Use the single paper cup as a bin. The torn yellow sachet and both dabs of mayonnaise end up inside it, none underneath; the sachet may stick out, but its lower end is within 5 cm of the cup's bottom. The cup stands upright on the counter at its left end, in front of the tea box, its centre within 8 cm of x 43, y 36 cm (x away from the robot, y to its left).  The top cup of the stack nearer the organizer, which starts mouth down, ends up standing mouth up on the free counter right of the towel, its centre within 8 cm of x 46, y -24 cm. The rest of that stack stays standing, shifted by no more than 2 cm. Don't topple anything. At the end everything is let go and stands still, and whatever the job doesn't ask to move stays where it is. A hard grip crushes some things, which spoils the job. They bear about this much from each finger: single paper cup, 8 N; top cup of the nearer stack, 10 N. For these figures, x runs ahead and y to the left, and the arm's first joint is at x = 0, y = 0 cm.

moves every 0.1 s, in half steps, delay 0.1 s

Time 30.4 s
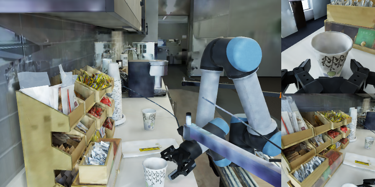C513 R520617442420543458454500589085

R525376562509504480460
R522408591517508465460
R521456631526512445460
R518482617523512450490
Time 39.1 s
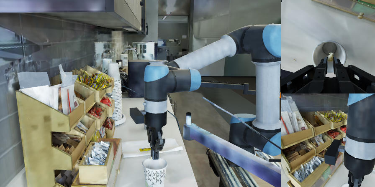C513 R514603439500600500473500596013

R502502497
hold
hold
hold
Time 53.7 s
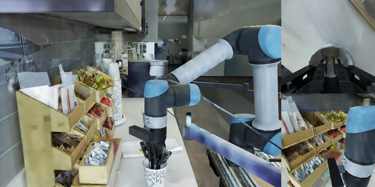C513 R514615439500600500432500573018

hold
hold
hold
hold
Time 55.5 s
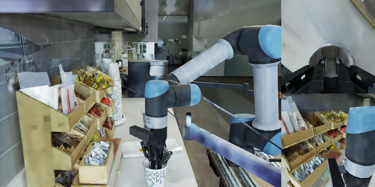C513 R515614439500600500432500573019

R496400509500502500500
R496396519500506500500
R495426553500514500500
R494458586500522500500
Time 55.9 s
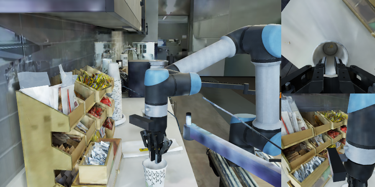C513 R514603440500600500433500574019

R492490631500532500523
R491514667500540500523
R490530696500546500523
R491538713500552500523
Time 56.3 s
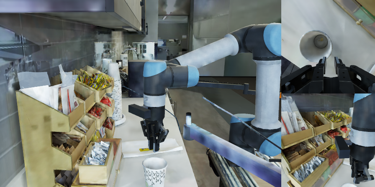C513 R513601456500600500444500583033

R490544720500552500509
R491546723500554500500
R492550711500548500500
R492554697500542500500
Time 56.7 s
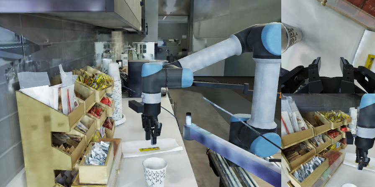C513 R512606479500600500460500592042

R493564681500532500500
R495572667500524500500
R495578650500516500500
R496584639500510500500
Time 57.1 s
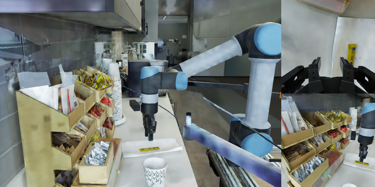C513 R510614504500600500475500597042

R497574610500506500500
R499564585
R500544556
R502530533
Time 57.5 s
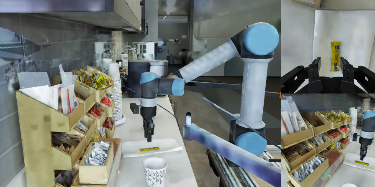C513 R510621517499600500478500597042

R502518518
R501512508
R501510506
R500508503
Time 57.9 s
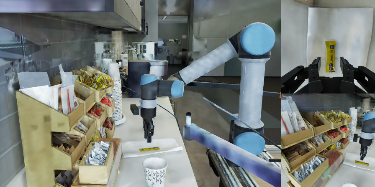C513 R510623519499600500478500598042

R502506501
R500504500
hold
hold
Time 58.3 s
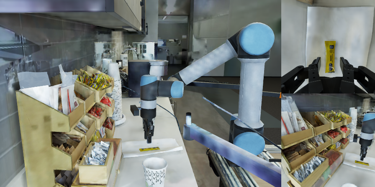C513 R510624519500600500478500598042

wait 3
R490506498
R479512495
R470534494
R464554492
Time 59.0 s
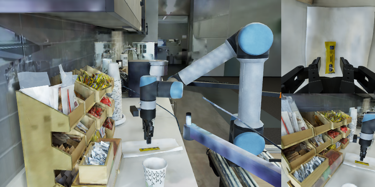C513 R509625519500600500478500598042

R470556494
R477554494
R485544497
R492536497
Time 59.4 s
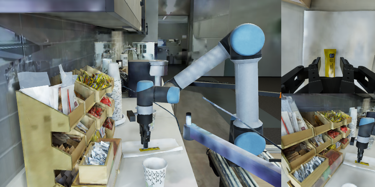C513 R505632518500600500478500598042

R497526498
R500516497
R501510498
R501506498
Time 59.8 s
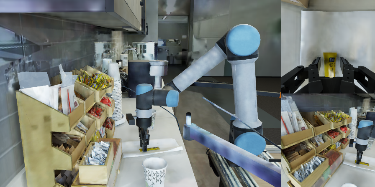C513 R505634518500600500478500598042

R501504498
hold
hold
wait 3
R500500500500500500473
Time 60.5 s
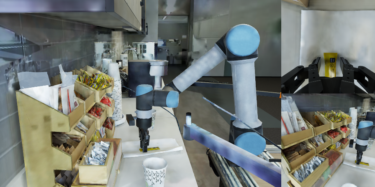C513 R505635518500600500478500598042

R500498500500500500473
R500498500500500500473
hold
R500498500500500500487
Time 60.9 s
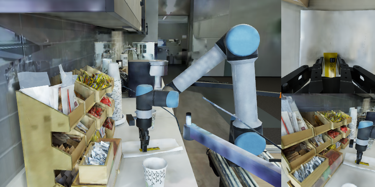C513 R505635518500600500478500598028

R500498500500500500487
R500486500500500500487
R500474500
R499448502
R499426502
R496422502
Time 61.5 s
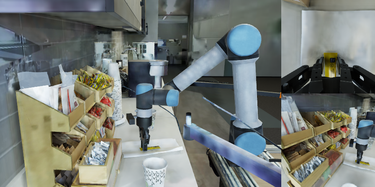C513 R506633518500600500478500598028

R496424502
R496444502
R496460502
R496476502
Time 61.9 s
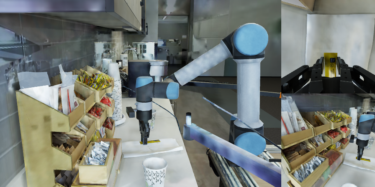C513 R506624518500600500478500598028

R496484502
R496490502
R496492502
R497494500
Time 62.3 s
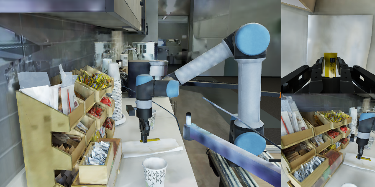C513 R505623518500600500478500598028

R497496500
hold
hold
hold
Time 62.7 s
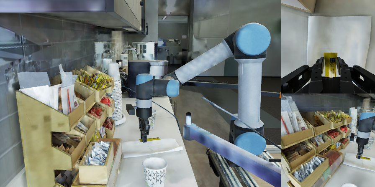C513 R505622518500600500478500598028

hold
R500492493500498503490
R503482485498498506490
R505456462496494517490
R509434438494490525490
R511402403489484541490
R515376374485480550490
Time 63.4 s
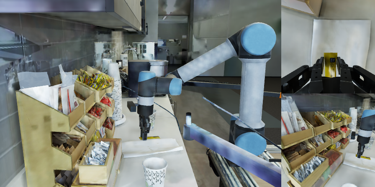C513 R505617514494600499476500597028

R521366341480476564490
R523362316475474570490
R527380297471472577490
R531398285468472578490
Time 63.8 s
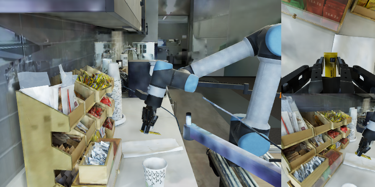C513 R506602497470595490467500595028

R530422299470476571490
R530440316470478564490
R526458355476484549490
R522470391480486535490
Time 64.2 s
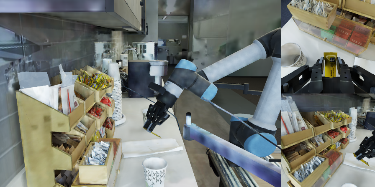C513 R509591473444579475458499591027

R516484428487492522490
R513494458492494511490
R509502477497498505490
R505506489
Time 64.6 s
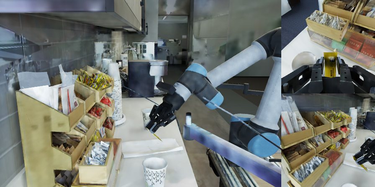C513 R510587463436570467454499589027

R505508493
R502510497
R502510497
R503508500
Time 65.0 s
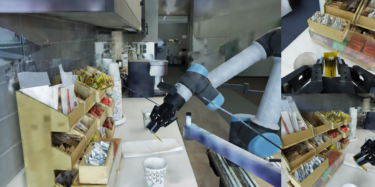C513 R511587462436569467454500589027

R502504501
hold
hold
hold
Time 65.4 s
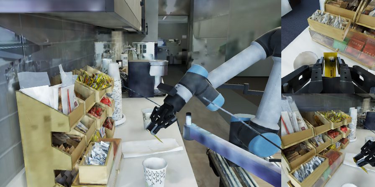C513 R511588462436570467454500589027

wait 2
R495496489498500503490
R493494478495500507490
R487490445492500514490
R481488416490500522490
R473484381484500530490
R469480356481500538490
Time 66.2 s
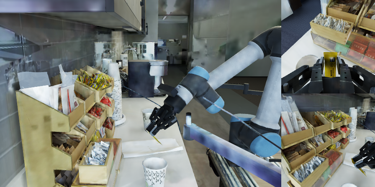C513 R509587455432565465454500589027

R472492358479500537490
R479504369482500533490
R495542406486500524490
R508574442491500516490
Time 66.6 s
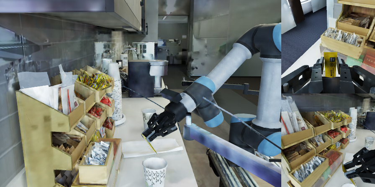C513 R506587439424551461454500589027

R517588473493500510490
R523596492
R525592503
R527586507
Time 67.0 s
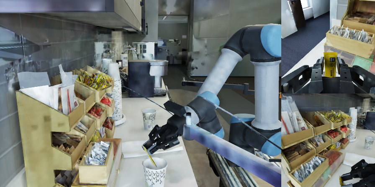C513 R508597436422547460454500589027

R526574508
R523564509
R517546507
R511530505
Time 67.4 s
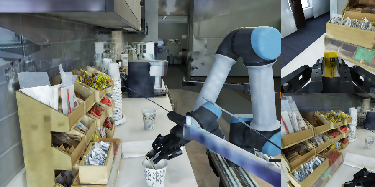C513 R510605437421547459454500589027

R506518502501500498514
R504510501501500498508
R503506500500500500508
R501504498500500500508
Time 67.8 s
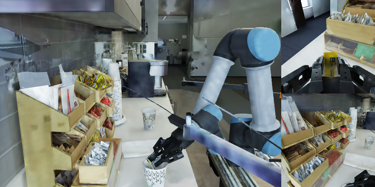C513 R511607438422547459454500589030

R501504498
hold
hold
hold
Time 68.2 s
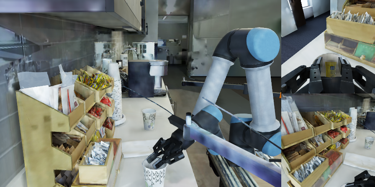C513 R512608438422547459454500589035

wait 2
R499488502
R499478502
R502454501505500493500
R505432503506500487500
R511422508518500467540
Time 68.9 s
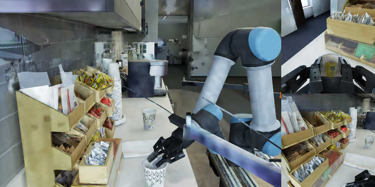C513 R512606438422548460454500589035

R521416512528498449540
R526422516532498440540
R532428517536498435540
R530440516530500443536
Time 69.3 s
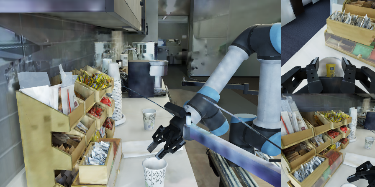C513 R513597439434567466454500589064

R527450514525500454521
R520462509516500470510
R513474506510500482510
R508482503506500492500
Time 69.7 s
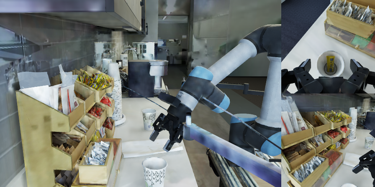C513 R516593440448581473454500589085

R503486502
R502490501
R500490500
R500492500
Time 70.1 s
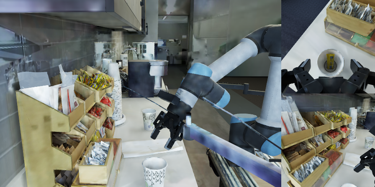C513 R517592440449582474454500589085

R498494499
hold
hold
hold
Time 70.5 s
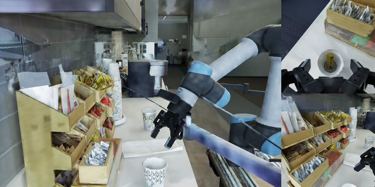C513 R517591440449582474454500589085

hold
hold
hold
hold
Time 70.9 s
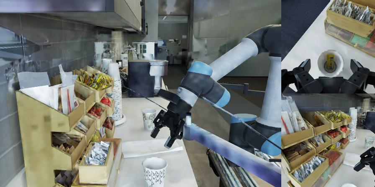C513 R517591440449582474454499589085

hold
hold
hold
hold
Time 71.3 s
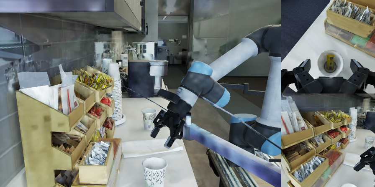C513 R517591440449582474454499589085

hold
hold
hold
hold
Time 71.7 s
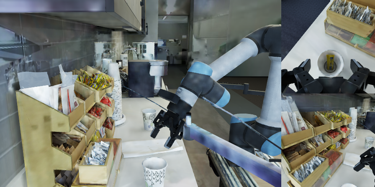C513 R517591440449582474454499589085

done
